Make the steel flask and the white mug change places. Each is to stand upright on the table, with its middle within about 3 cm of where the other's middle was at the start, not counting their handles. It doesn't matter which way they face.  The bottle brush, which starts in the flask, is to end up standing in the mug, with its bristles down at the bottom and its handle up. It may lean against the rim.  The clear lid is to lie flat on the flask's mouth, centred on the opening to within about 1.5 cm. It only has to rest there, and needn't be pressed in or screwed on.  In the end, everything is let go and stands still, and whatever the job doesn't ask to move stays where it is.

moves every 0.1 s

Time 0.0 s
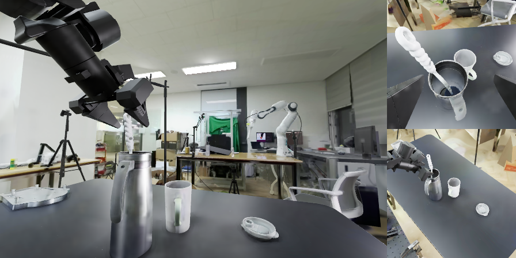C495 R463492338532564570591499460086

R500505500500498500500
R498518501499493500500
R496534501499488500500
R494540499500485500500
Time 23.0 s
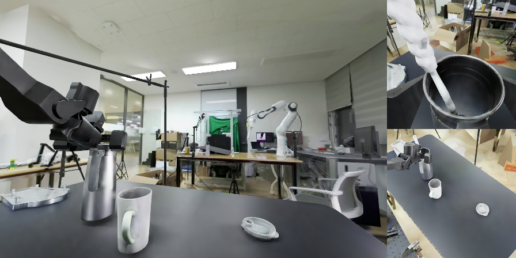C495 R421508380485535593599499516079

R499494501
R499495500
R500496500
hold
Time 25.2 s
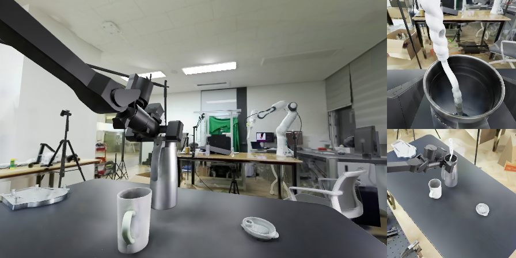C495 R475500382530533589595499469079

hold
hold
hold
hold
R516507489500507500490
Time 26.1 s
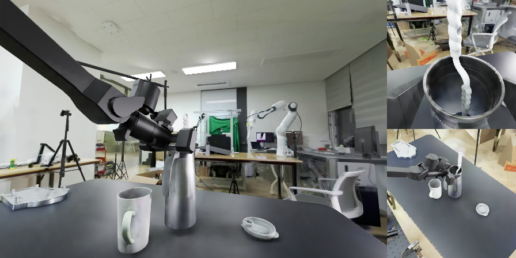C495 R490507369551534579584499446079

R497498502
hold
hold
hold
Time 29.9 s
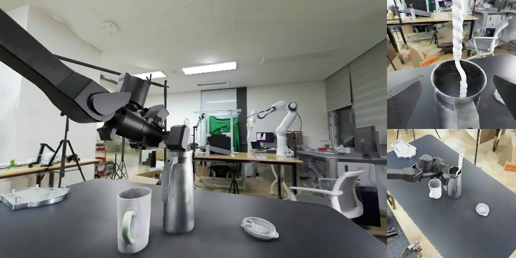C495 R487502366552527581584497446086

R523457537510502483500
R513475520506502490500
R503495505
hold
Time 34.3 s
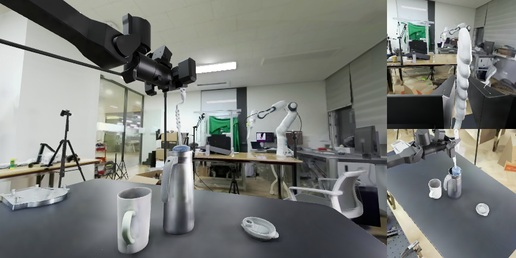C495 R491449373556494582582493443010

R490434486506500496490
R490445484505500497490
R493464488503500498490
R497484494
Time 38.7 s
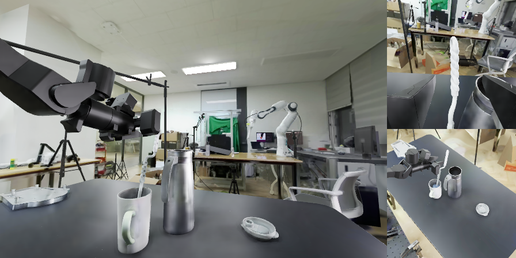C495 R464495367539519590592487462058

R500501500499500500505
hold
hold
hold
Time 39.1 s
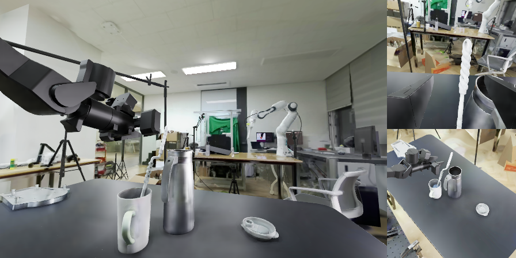C495 R464495367540519590592487462064

R498499496
R497499492
R496499491
R496499492
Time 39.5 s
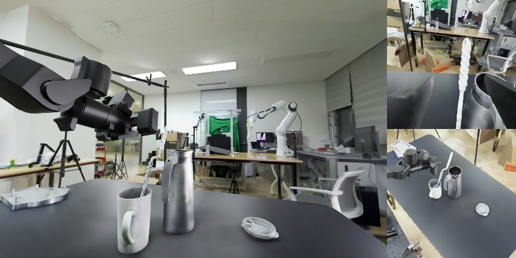C495 R463495364539519590592487462064

R496498492
R497498493
R498499494
R498499494
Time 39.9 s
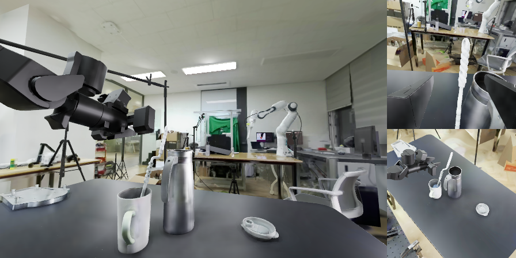C495 R462494361540519590592487462064

R498498495
R498499495
R498499495
R499494497500500500460
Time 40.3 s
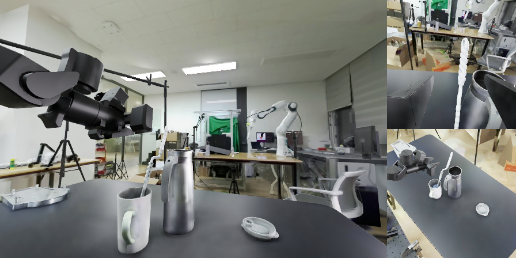C495 R461493360540519590592487462056

R500488499500500500460
R499488500500500500475
R499494500
R500499500500500500510
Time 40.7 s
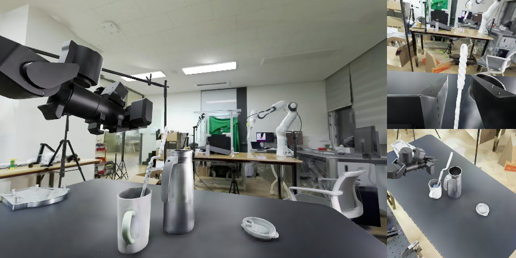C495 R461490360540519590592487462025

hold
hold
hold
R507501501500502501500
R527504504498508505500
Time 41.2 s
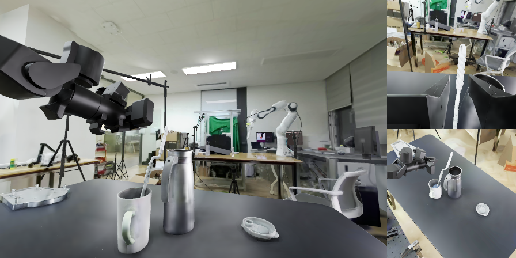C495 R464490360541520589591487460023

R554509506496516509500
R578515503495523513500
R595521496495528515500
R602526486495530516500
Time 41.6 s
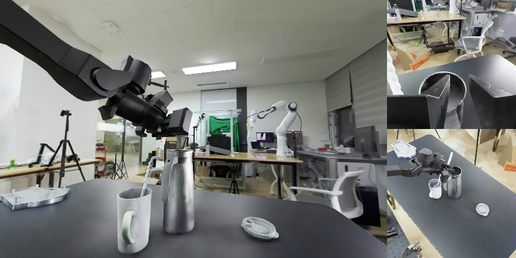C495 R496498360563535569574499433023

R600530477496529515500
R589530470498527514500
R570526471499522511500
R542517480499514506500
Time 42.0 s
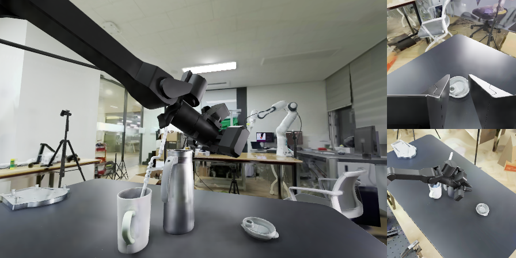C495 R528509349575550543546507412023

R517507492500505502500
R503501499
hold
hold
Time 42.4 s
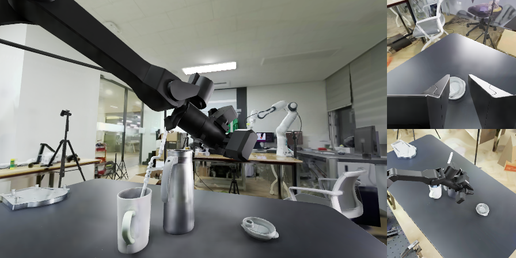C495 R531510347576550542544507411023

hold
hold
R504504501499501501500
R512518504499504504500
R523536508498507507500
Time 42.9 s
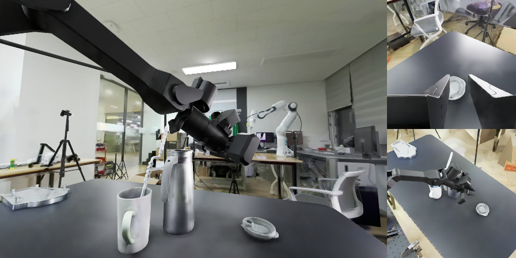C495 R534515349575553539541508409023

R531553510498509510500
R533564509497510511500
R531569506497511511500
R527567503497511509500
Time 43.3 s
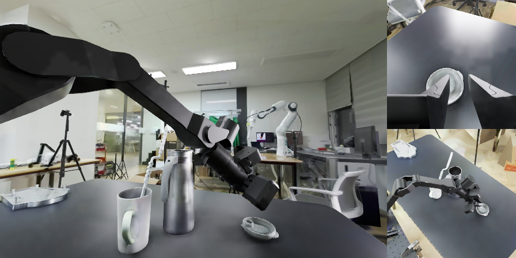C495 R546541351571565525526508404023

R520556500498509507500
R512536499499506505500
R504515499499502502500
hold
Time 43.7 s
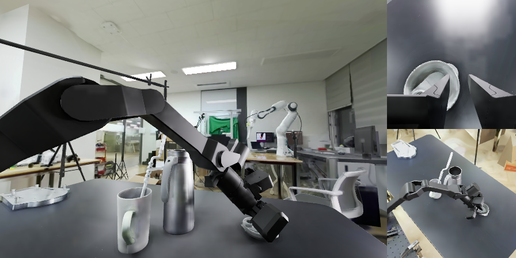C495 R550554351569570519519508402023

hold
hold
hold
R502504501
R504509502
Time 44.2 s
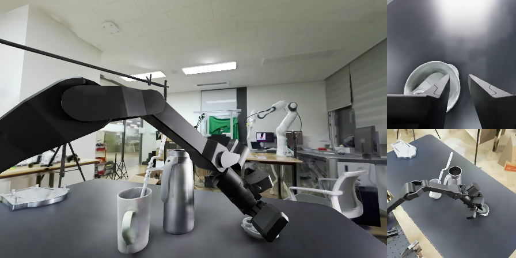C495 R550555351569570519519508402023

R505510502
R503507502
R501506501
R500507500
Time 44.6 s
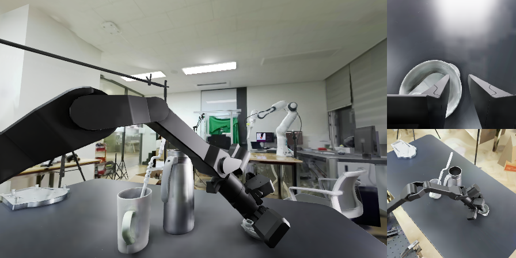C495 R551558351569569519519508402023

R500509500
R500509500
R500506500
R500504500500500500495
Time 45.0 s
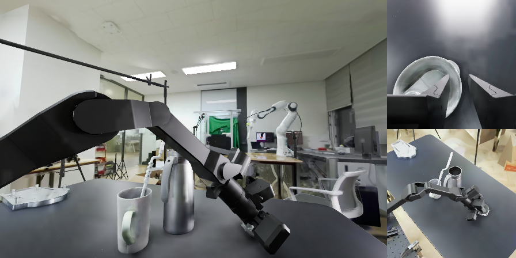C495 R551560351569570519519508402022

R500501500500500500495
R500500500500500500490
R500500500500500500493
R500500500500500500492
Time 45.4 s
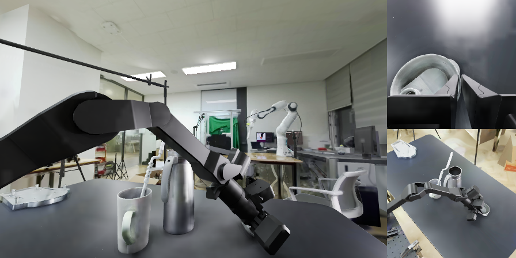C495 R551560351569570519519508402004

R500500500500500500496
R500500500500500500495
hold
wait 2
R500494500500500500505
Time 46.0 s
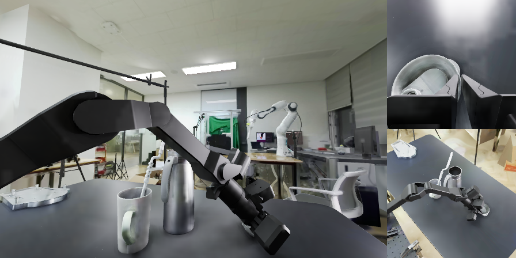C495 R551560351569570519519508402003

R499488500
R500484500
R501485500
R501492500
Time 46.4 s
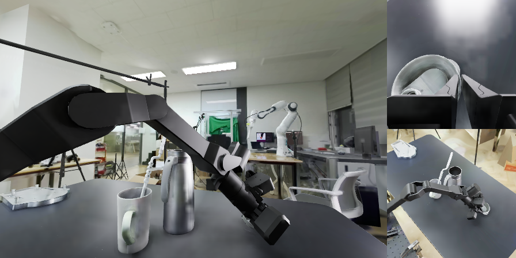C495 R551556351569570519519508402003

R500497500
hold
hold
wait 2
R498492502500497501500
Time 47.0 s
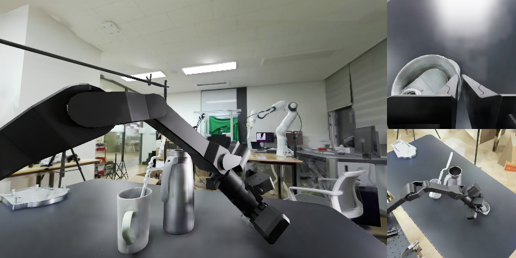C495 R551555351569570519519508402003

R491472507499489502500
R481445512499479502500
R469424514499471502500
R457413510499467501500
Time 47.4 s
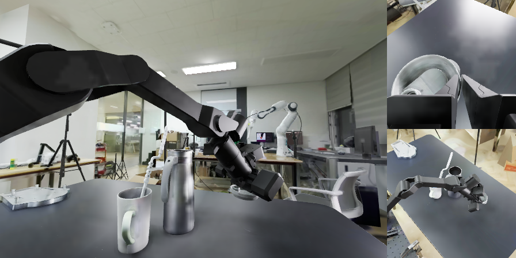C495 R542532356558572538548508413003

R449410504500466499500
R446418498501468498500
R451435495501473497500
R468461494501483498500
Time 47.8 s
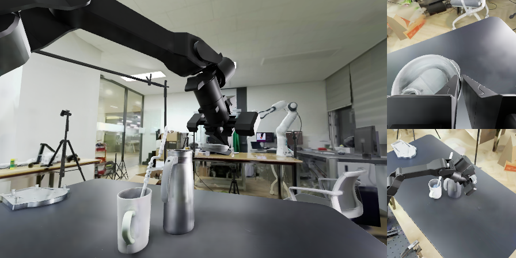C495 R523501356539570560579508439003

R487485497501493499500
R498498499
R500502500
hold
